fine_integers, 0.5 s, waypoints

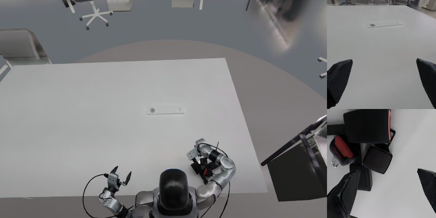R 270 -187 85, -10 -12 -99, 91 40 -14, 75. L 166 281 187, 89 -38 -24, -38 -92 6, 82. Camera -91 28 1240, 53 2 -85, -1 -100 -3
27033,-18669,8505,-16926,-26113,2426,7489,16581,28075,18715,22376,-3896,17324,8220

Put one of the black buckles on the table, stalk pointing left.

26063,-16267,7645,-6988,-29963,3879,7591,16576,28074,18714,22378,-3896,17321,8220
